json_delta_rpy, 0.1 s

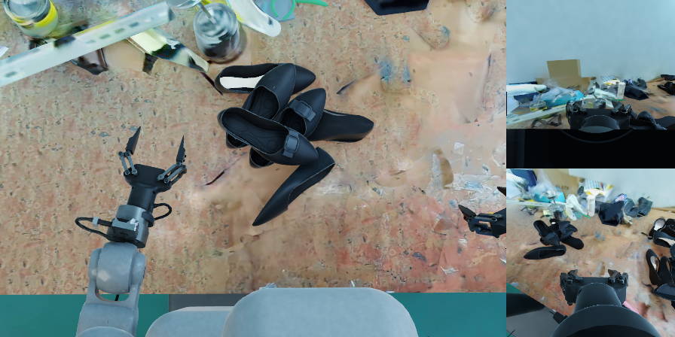R 290 -439 261, 51 24 -82, 40 -92 -2, 89. L 423 197 277, 96 -20 -21, -21 -98 -4, 89. Camera 118 15 1388, 20 0 -98, -1 -100 0

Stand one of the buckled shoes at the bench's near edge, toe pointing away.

{"left": {"position": {"x": 8.0, "y": -22.0, "z": 3.4}, "rotation": {"roll": 2.0, "pitch": -2.7, "yaw": -5.3}}}
